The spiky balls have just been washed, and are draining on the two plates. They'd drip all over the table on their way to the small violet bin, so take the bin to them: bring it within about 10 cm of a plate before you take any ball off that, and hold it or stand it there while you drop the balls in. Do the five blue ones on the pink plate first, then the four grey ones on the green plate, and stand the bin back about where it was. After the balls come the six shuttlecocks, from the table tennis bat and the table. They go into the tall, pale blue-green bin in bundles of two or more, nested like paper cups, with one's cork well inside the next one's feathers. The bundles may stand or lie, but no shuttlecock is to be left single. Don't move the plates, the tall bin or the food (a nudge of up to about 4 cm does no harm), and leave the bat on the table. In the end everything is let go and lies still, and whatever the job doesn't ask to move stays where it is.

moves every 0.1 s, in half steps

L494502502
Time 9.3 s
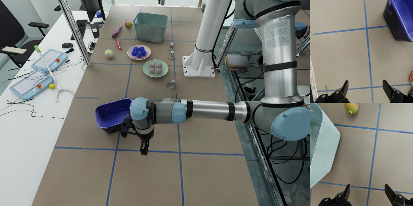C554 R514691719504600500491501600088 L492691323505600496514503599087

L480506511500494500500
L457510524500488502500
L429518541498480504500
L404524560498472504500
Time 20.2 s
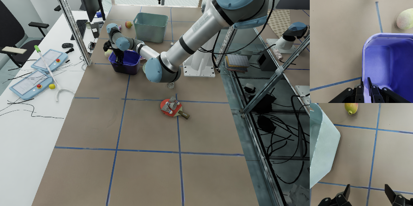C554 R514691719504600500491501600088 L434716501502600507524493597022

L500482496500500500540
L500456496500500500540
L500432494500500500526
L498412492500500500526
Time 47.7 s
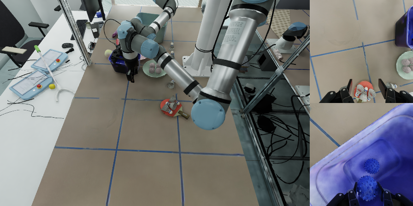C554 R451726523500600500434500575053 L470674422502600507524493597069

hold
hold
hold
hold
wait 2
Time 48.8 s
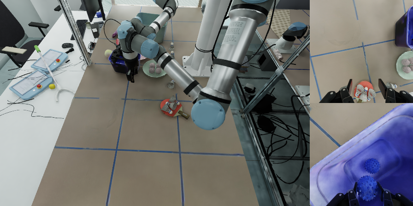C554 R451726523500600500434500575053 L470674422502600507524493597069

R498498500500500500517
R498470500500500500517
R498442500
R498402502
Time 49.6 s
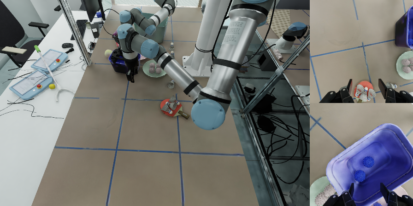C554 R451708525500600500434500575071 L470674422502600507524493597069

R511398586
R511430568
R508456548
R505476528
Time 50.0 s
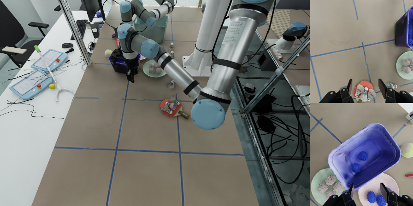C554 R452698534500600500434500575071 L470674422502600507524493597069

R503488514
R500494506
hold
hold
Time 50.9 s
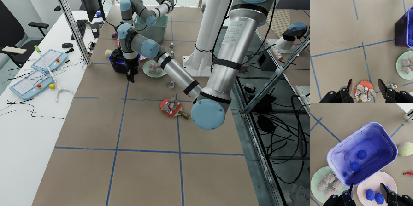C554 R452697536500600500434500576071 L470674422502600507524493597069

R502500494
R502500496
hold
hold
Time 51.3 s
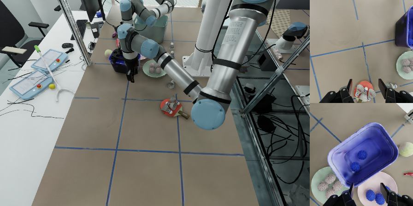C554 R452697535500600500434500575071 L470674422502600507524493597069

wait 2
R499520526500502500500
R501572588500506500500
R506634672500512500500
R506624662500512500500
R516652718500516500500
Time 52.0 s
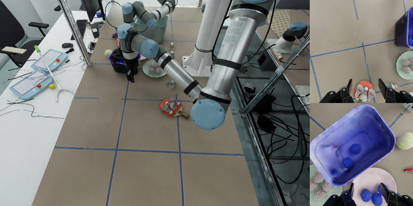C554 R453709549500600500437500578071 L470674422502600507524493597069

R514612670500512500500
R525618693500514500500
R529598673500512500500
R523572631500508500500
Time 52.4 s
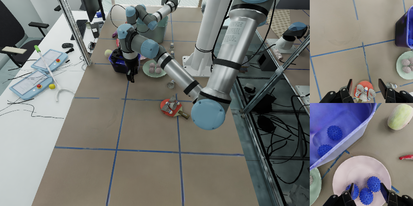C554 R455723570500600500441500581071 L470674422502600507524493597069

R515546589
R508524552
R503510528
R501504516
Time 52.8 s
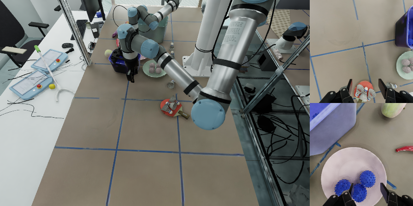C554 R457728578500600500442500582071 L470674422502600507524493597069

R498500508
hold
hold
R498498496
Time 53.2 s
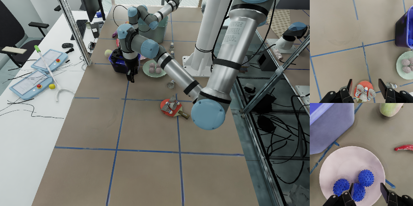C554 R457728580500600500442500582071 L470674422502600507524493597069

R500498496
R500498496
R500498496
R500498496
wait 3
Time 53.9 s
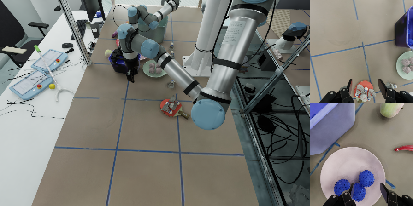C554 R457727579500600500442500582071 L470674422502600507524493597069

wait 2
R500514502
R500526502
R500538500
R500546500
R500550500
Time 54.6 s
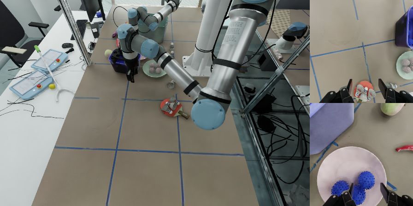C554 R456731579500600500442500582071 L470674422502600507524493597069

R500550500
R500550498
R502550498
R502538498
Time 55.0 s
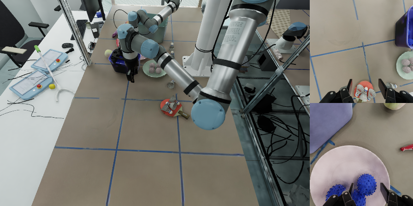C554 R456738580500600500442500582071 L470674422502600507524493597069

R502526498
R500514498500500500460
R500508498500500500460
R500504498500500500460
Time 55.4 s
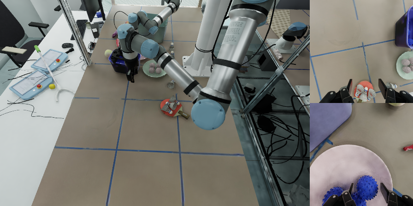C554 R456739579500600500442500582065 L470674422502600507524493597069

hold
R500498498500500500460
R500498498500500500460
R500466498500500500460
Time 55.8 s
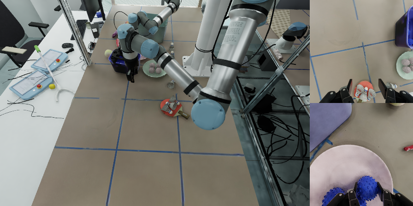C554 R456740579500600500442500582053 L470674422502600507524493597069

R500436500500500500460
R502392500
R498358502
R485350479
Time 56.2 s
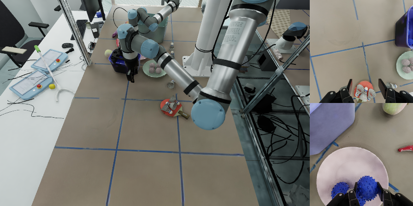C554 R457730578500600500442500582053 L470674422502600507524493597069

R472350455
R457360424
R446368400
R440376386
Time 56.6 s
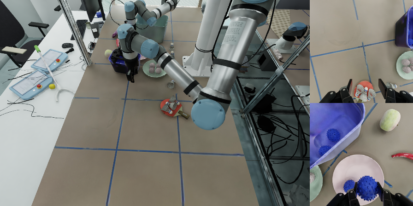C554 R452713570500600500442500582053 L470674422502600507524493597069

R437382380
R435386376
R433386374
R438394384
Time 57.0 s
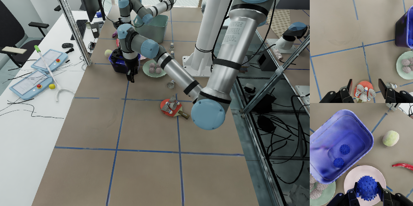C554 R444699553500600500442500582053 L470674422502600507524493597069

R442402392
R457426424
R472450451
R483468475
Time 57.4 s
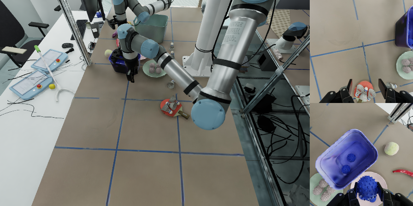C554 R439691544500600500442500582053 L470674422502600507524493597069

R490482490
R494490500
R498496504
R500500506
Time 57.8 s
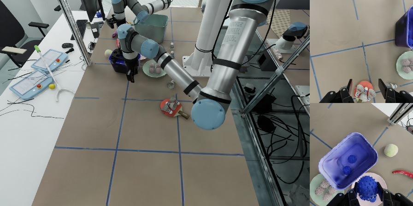C554 R438689543500600500442500582053 L470674422502600507524493597069

R502504506
R502504506
R504504504
R502506504
R502504502
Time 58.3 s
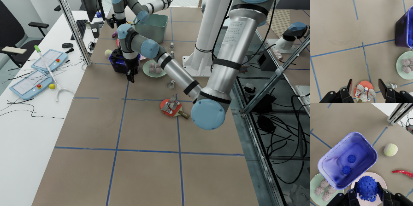C554 R438689544500600500442500582053 L470674422502600507524493597069

hold
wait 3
R496510492
R485534477
R470570457
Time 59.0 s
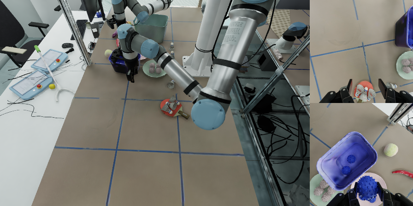C554 R438691543500600500443500582053 L470674422502600507524493597069

R460604435
R455636424
R459654419
R467658425
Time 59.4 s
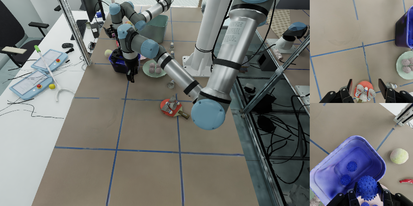C554 R432706535500600500443500582053 L470674422502600507524493597069

R480644437
R488612452
R495574468
R499542480
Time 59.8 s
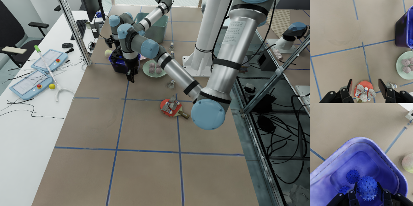C554 R430721529500600500443500582053 L470674422502600507524493597069

R500520488
R500508494
R500502496
hold
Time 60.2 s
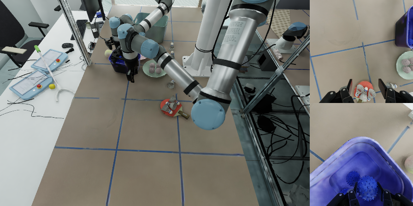C554 R430723528500600500443500582053 L470674422502600507524493597069

hold
hold
hold
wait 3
R500500500500500500518
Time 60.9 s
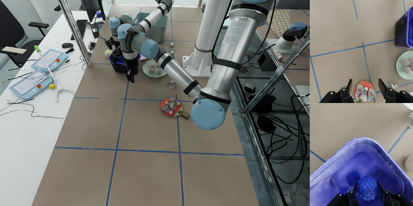C554 R430722528500600500442500582053 L470674422502600507524493597069

R500500500500500500518
R500498500500500500518
R500498500500500500518
R500464500500500500517
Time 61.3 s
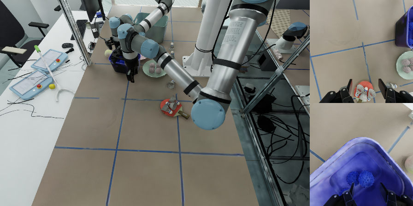C554 R430722528500600500443500582069 L470674422502600507524493597069

R500432500
R513398520500490500500
R524376545500482500500
R540378565500472500500
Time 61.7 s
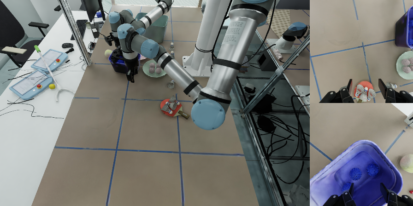C554 R432712528500600500440500580070 L470674422502600507524493597069

R553388580500464500500
R543420566500470500500
R530450551500478500500
R517472531500488500500
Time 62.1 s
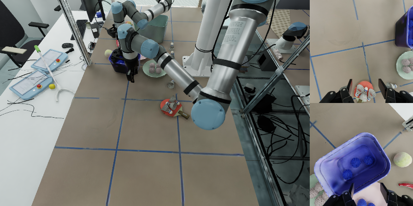C554 R437701536500600500430500571070 L470674422502600507524493597069

R507488520
R502494512
R498498510
R498500506
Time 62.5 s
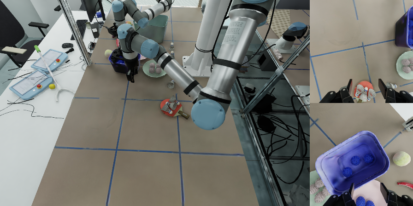C554 R438700537500600500429500570070 L470674422502600507524493597069

R496500504
hold
hold
hold
hold
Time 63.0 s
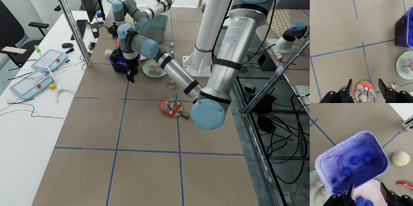C554 R438700538500600500429500570070 L470674422502600507524493597069

hold
R508512508500496500500
R527540539500484500500
R557580582500466500500
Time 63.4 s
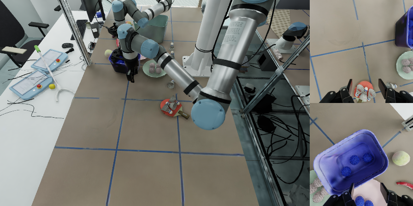C554 R438701540500600500428500569070 L470674422502600507524493597069

R595618633500448500500
R631640673500434500500
R612612644500444500500
R628606659500440500500
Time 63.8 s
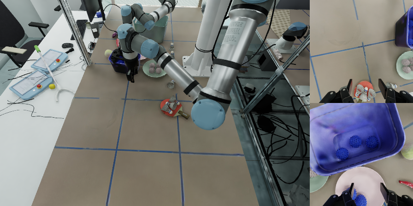C554 R450716557500600500414500551070 L470674422502600507524493597069

R636590661500440500500
R638578657500440500500
R619558632500450500500
R585536591500464500500
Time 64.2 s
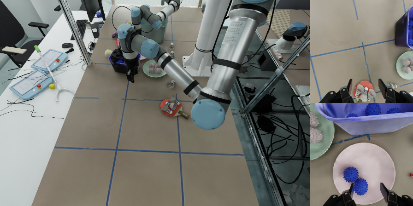C554 R465725575500600500404500530070 L470674422502600507524493597069

R554520554500478500500
R531510529500488500500
R517504513
R510502506
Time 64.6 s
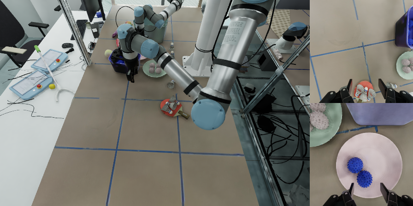C554 R470727580500600500403500523070 L470674422502600507524493597069

R508502502
R506500500
hold
hold
